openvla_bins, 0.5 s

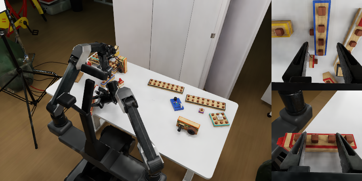R -282 73 1361, -94 21 26, 4 -69 72, 54. L -207 -110 1509, 6 66 75, 83 38 -40, 57. Camera 1042, 0 -72 -69

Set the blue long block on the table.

169 103 110 124 155 137 144 121 135 122 112 121 135 157
